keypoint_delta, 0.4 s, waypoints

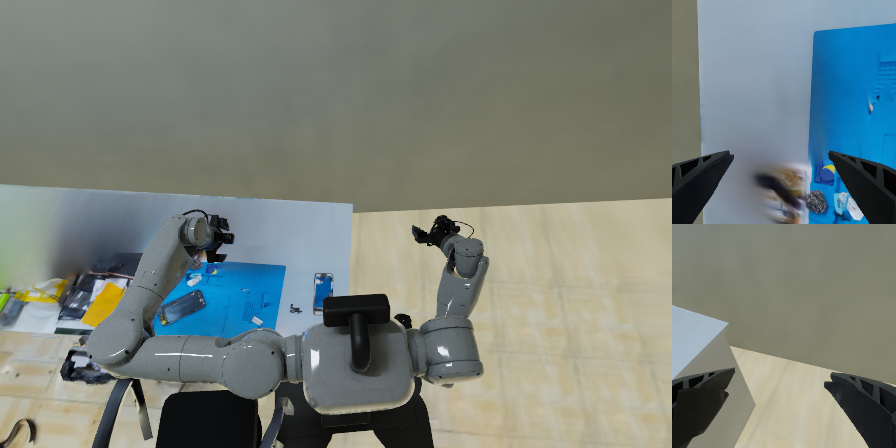R 315 1094 609, -27 58 77, 95 3 31, 79. L -366 1078 536, 13 93 33, -5 34 -94, 79. Camera 1276, 0 87 49, 100 0 0

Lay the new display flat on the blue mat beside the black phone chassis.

L629541530431498488535522458
